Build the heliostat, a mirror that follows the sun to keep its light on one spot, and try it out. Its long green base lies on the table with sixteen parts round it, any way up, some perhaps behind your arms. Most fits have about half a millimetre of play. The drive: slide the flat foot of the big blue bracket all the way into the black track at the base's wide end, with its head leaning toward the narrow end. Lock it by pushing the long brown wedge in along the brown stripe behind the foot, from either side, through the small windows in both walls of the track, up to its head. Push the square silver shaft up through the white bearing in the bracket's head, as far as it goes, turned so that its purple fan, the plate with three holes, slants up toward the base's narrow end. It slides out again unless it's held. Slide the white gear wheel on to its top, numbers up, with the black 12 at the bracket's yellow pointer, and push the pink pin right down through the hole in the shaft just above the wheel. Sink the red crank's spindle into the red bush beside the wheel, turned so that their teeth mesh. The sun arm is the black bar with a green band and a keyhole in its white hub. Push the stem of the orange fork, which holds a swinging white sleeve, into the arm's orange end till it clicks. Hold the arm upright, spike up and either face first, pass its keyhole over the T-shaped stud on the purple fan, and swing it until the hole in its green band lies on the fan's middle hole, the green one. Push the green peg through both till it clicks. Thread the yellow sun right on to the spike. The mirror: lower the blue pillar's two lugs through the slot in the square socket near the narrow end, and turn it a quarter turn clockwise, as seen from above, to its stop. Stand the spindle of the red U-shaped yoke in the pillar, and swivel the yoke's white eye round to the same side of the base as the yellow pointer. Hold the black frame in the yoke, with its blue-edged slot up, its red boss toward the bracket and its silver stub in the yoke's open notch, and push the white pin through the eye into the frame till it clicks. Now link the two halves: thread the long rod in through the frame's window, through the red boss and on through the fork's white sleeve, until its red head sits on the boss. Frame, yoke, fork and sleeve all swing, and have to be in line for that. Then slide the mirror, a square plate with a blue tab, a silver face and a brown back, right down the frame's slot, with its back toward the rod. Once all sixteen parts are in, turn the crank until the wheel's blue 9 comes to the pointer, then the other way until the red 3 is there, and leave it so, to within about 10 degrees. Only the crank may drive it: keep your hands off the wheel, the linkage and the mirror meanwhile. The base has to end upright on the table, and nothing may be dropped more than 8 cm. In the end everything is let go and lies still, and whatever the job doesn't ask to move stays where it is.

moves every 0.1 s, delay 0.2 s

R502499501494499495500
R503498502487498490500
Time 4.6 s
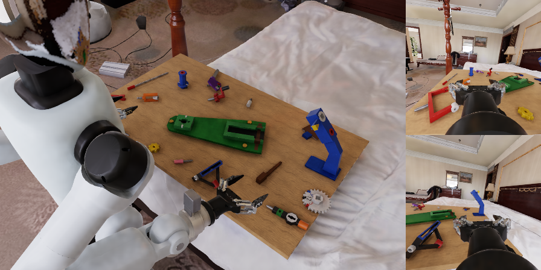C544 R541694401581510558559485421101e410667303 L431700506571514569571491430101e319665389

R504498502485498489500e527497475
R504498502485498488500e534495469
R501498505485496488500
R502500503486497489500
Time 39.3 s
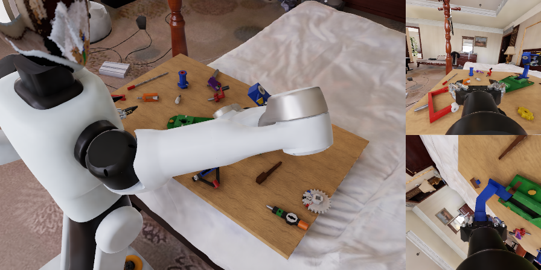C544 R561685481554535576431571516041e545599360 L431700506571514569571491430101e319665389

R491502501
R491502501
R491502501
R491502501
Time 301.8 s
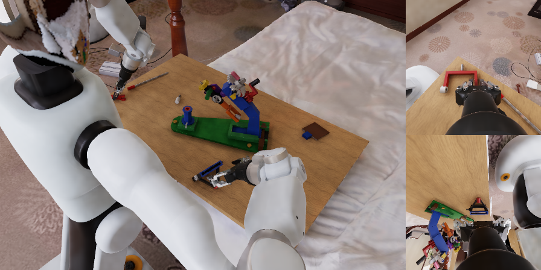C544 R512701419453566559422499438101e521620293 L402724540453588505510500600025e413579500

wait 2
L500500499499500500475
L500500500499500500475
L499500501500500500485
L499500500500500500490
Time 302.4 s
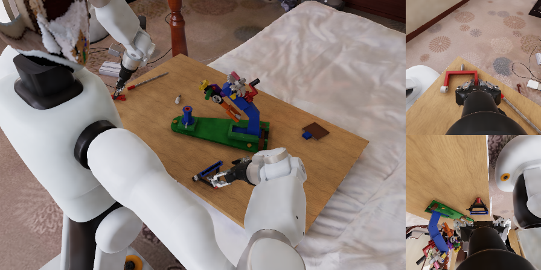C544 R512701419453566559422499438101e521620293 L402724539454589504510500600011e413579500

L499500500500500500490
L499500499500500500490
hold
hold
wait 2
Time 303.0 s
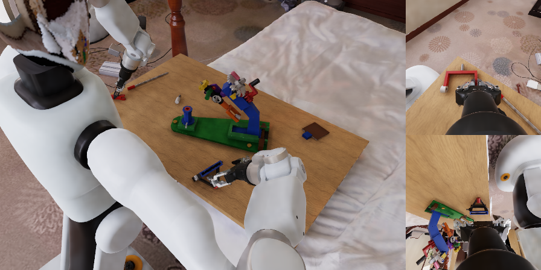C544 R512701419453566559422499438101e521620293 L402724540454589504510500600011e412578499

L501489499
L501477500
L513466499500500494490
L523462494499501489490
L529469491498501486490
L531480489498501485490
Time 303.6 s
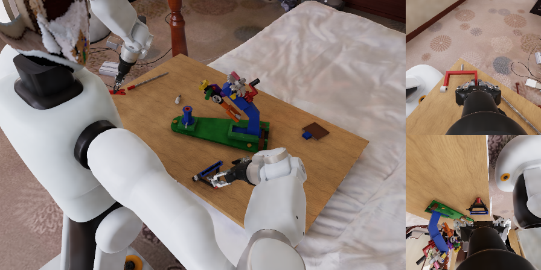C544 R512701419453566559422499438101e521620293 L407712538461592503510501600011e407570495

L525488490498501488490
L526489491499501488490
L531488489498501485490
L525490492498501488490
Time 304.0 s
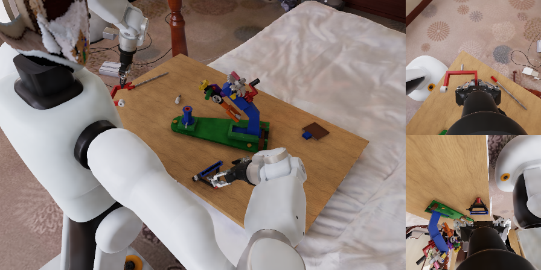C544 R512701419453566559422499438101e521620293 L417706534478598501511502599011e397562491

L525490492499501488490
L531488489498501485490
L525489491498501488490e470501501
L525490492499501489490e469505503
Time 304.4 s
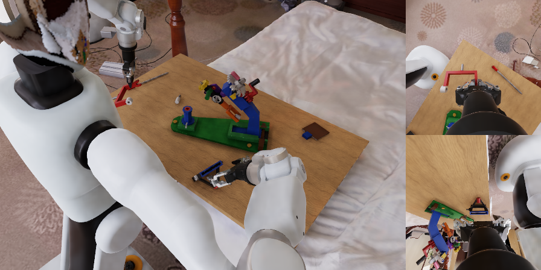C544 R512701419453566559422499438101e521620293 L428702530498600498513502599011e386560491

L532488489498501485490
L527489491498501488490
L525489492499501488490
L531487490499501485490
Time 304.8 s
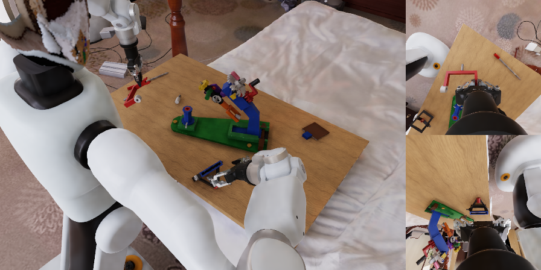C544 R512701419453566559422499438101e521620293 L438698527514599495514503599011e374562491

L525489491498501488490e472513505
L525489491498501488490e472516507
L532487490498501485490
L526489491499501488490
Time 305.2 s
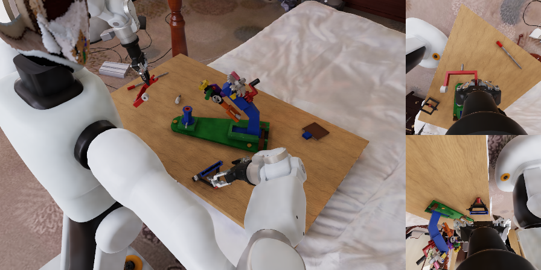C544 R512701419453566559422499438101e521620293 L448694523532595493516502599011e365565492

L525489491499501488490
L531486489498501485490
L524489491498501489490e484516506
L524489492498501489490e486517506
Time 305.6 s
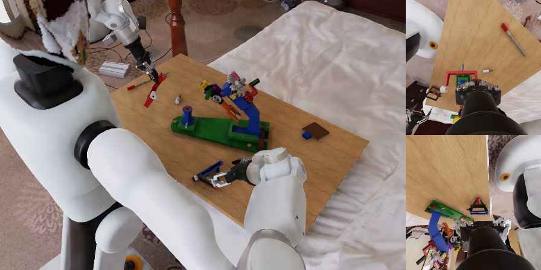C544 R512701419453566559422499438101e521620293 L460690519550586490517501599011e358571494

L531486490498501485490
L524489491499501488490
L523490490498501489490
L530487490498501485490
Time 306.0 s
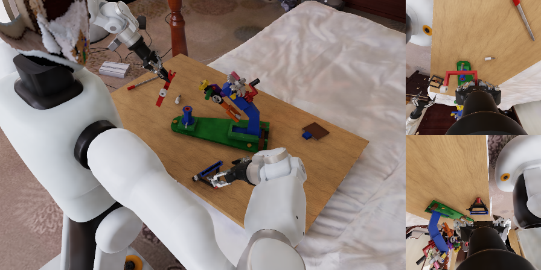C544 R512701419453566559422499438101e521620293 L470685516563576488519500598011e353578497

L524490492498501488490
L520492492498501491490
L522489493499501490490
L520491494499500490490
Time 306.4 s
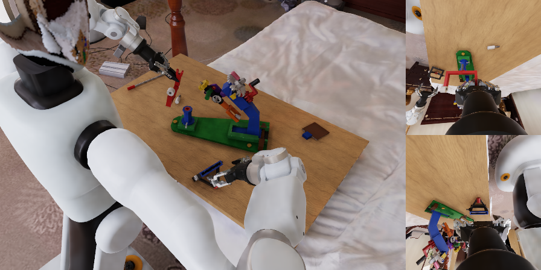C544 R512701419453566559422499438101e521620293 L480681512575564485520500598011e351583500

L516493494499500492490
L509496496499501496490
L508499497499501497490
L508502499500500496490
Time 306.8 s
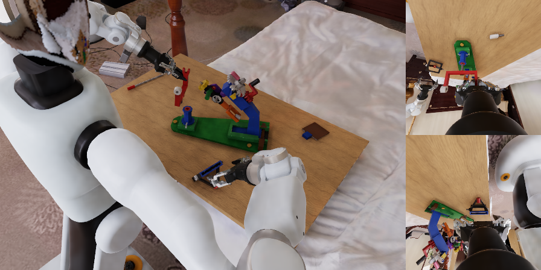C544 R512701419453566559422499438101e521620293 L485679510581556483521499598011e352586502

L508504499500500496490e502509505
L507503499500500497490
L507502500500500497490
L507502500500500497490
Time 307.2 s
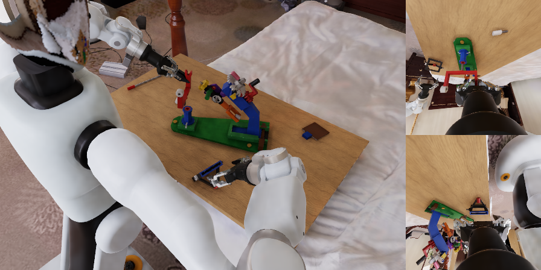C544 R512701419453566559422499438101e521620293 L488681508584552483521499598011e354589503

L506503500500500497490
L504501501
L502499502
L502498502
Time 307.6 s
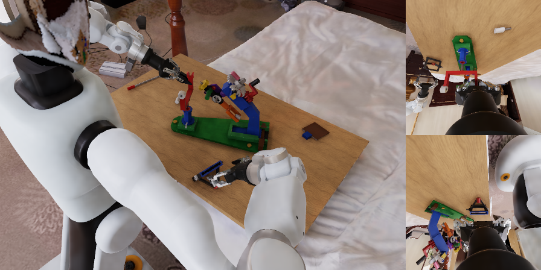C544 R512701419453566559422499438101e521620293 L490682508585549482521499598011e355591505

L502498502
L502498502
L502498501
L501499500
L501499500
